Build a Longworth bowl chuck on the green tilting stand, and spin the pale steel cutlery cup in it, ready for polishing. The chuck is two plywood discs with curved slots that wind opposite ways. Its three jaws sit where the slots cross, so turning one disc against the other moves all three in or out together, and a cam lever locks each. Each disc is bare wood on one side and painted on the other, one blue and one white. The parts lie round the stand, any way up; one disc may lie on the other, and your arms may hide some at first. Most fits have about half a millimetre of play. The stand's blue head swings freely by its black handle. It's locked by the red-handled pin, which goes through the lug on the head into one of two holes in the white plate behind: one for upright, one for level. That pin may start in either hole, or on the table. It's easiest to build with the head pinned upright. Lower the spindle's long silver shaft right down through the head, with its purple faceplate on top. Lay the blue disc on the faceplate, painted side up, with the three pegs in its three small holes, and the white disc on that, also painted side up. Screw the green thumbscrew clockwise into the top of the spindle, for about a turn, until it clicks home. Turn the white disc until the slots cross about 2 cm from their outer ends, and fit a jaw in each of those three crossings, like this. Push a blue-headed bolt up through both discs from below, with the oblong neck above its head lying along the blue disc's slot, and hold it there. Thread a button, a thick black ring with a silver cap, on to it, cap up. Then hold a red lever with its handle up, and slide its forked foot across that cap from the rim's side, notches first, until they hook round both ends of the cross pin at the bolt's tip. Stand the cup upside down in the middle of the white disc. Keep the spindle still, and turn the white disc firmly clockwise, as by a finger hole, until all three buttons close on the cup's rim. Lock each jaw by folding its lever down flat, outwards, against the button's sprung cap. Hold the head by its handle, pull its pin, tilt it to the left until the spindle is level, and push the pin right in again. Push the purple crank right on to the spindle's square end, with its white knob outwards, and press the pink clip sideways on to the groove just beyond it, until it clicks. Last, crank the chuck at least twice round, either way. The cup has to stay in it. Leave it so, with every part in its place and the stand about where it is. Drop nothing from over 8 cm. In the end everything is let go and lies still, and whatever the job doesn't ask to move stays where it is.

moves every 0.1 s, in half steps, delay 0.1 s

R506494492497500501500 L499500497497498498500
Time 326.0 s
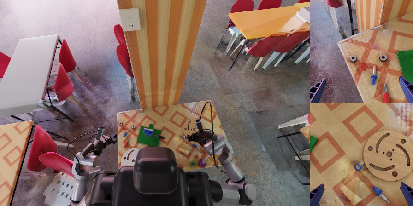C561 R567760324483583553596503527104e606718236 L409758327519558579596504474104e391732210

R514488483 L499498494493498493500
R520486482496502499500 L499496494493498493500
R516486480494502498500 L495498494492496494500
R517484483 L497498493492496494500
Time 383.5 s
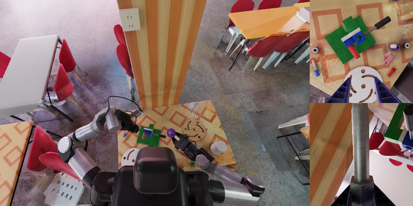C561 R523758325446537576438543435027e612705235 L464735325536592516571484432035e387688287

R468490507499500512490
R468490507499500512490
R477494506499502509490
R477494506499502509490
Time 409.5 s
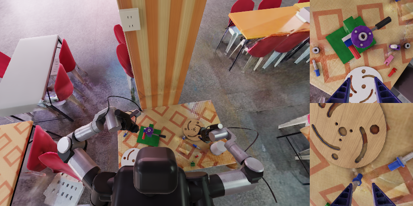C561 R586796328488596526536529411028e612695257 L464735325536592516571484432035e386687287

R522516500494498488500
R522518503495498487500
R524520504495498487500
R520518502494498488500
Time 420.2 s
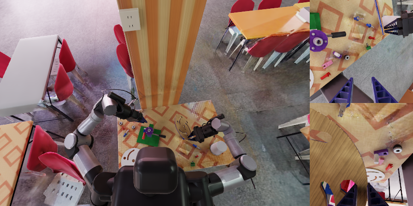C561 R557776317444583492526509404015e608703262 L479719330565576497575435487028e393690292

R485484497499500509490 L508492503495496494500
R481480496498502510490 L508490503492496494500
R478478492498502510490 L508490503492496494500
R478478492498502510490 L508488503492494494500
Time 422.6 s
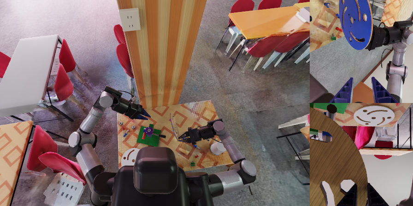C561 R533754309413548489515505401015e608708256 L486707333581558489558423525028e396692295

R477478494499502512490 L506488502492498494500
R477478494498502513490 L505490503490496493500e509512504
R477480494496502512490 L505488503490496493500
R483484496497500508490 L503492502493498495500
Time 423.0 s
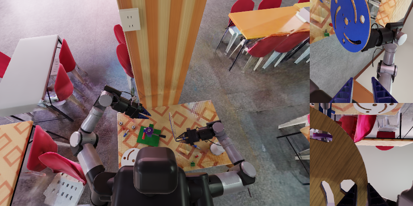C561 R529750308410542489514504401015e608710255 L487705334583554487555422531028e397693295

R483484496499500509490 L503492502492498497500
R479480495499502512490e495518489 L505490503491498496500
R477480491499502512490 L505488503492498494500
R478480492499502512490 L505488503492496494500
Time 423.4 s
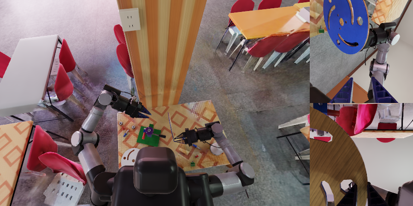C561 R525747306407535489513504401015e607712254 L487703335585551486552423536028e398694296

R477478494496502512490 L505488503490496493500
R477480494496502512490 L505490503490496493500
R483484496499502509490 L503492502492498497500
R483484496499502509490 L503490502493498495500
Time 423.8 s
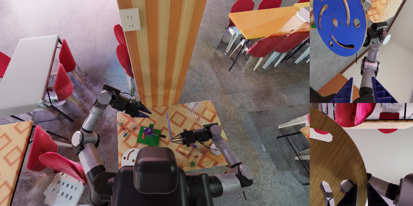C561 R521744305404528490511502401015e607715252 L488701335587547485548423542028e399694296

R480480494499502512490 L503490502492498494500
R477480491499500512490 L504490505489498495500
R477480494498500510490 L505488503489498495500
R477478494496502512490 L505488503492496494500
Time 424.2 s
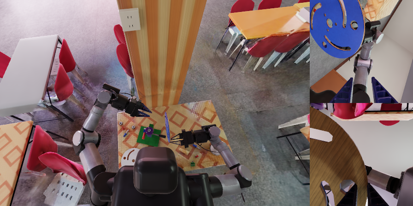C561 R517740304403520490510502401015e606717251 L489699336589543483545425548028e400695296

R477480491498502513490 L503490502492496494500
R483484493499502509490 L502492501493498495500
R483484496499502509490 L502496501
R480482494499500512490
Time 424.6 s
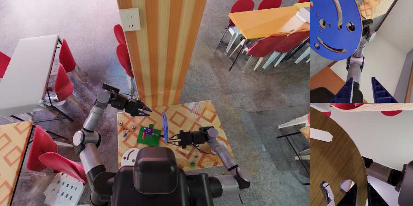C561 R513737303401513492508501400015e604720249 L489697336590540483542425552028e400695297

R477480491499500512490
R477480491499502512490
R477480491498502513490
R477482491498502513490
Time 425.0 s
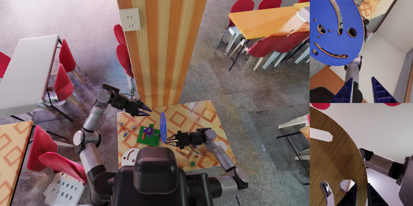C561 R508733301400504493507500400015e603723248 L489697336590539483542425552028e400695297

R483486493499500509490
R481484492499500509490
R478482492499502512490
R477482491499502512490
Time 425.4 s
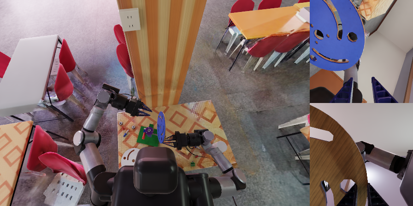C561 R504730300400497494506499400015e601726247 L489697336590539483542425552028e400695297

R477482491498502510490
R477480491499500512490
R480484491499500512490
R483486493499502509490
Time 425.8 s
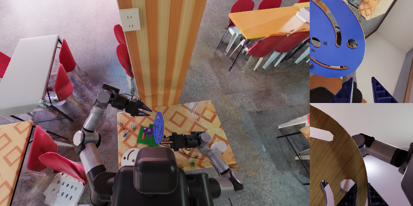C561 R500726299401489495506499400015e598729245 L489697336590539483542425552028e400695297

R489490495
R489490495500500507490
R486490495499500509490
R486490495500500507490
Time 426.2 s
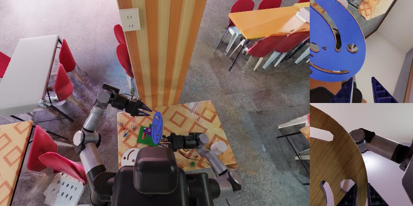C561 R497724298401484495505498400015e597732244 L489697336590539483542425552028e400695297

R489490495501500506490
R489492495501500506490
R489492495498502506490
R491492496
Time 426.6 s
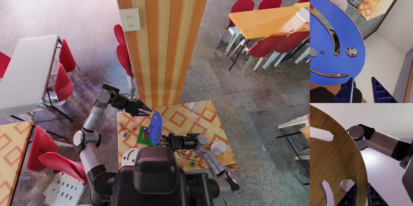C561 R495723297402480496504497400015e594734244 L489697336590539483542425552028e400695297

R491494496501500506490
R492494497e488512496
R493494495
R495494497501500503490
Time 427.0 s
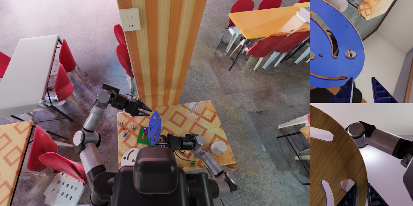C561 R493722296402478496505498400015e593735243 L489697336590539483542425552028e400695297

R494494498499500504490
R494496498
R494496498501502503490
R492494497499502504490
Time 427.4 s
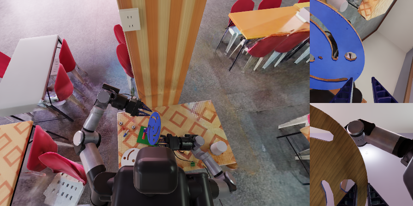C561 R492721296403476497504497400015e592736243 L489697336590539483542425552028e400695297

R493496495
R493496495501500503490
R493494495
R493494495502500504490
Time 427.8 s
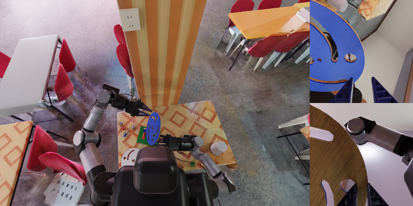C561 R491720296404474497504497400015e591737242 L489697336590539483542425552028e400695297

R497498498
hold
hold
hold
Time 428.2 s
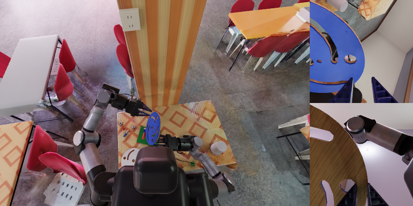C561 R491720296404473497504497400015e590738242 L489697336590539483542425552028e400696296

hold
L512510501497496498500
L526520501493492495500
L529524496495496497500
L526520494
L521514495498498499500
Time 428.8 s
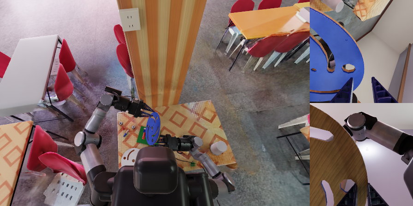C561 R491720296404473497504497400015e590738242 L494701337592536486537426556028e400699296

L518512495
L515512496
L513508495
L511506495
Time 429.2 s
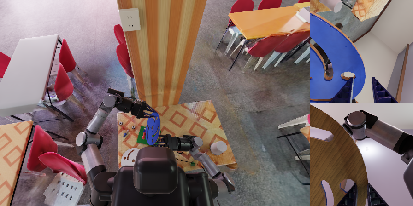C561 R490720295404473497504498400015e590738242 L498702336593535486536426557028e401701296

L511506495
L509508497
L507506497
L507506497
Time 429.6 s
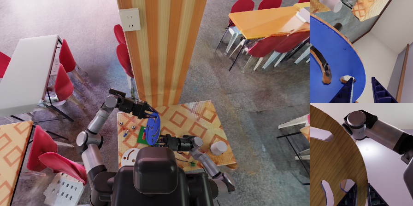C561 R490720295404473497504498400015e590738242 L499703336593535486536426557028e401701296

L507506497
L505504496
L502504497
L501504498501502503472
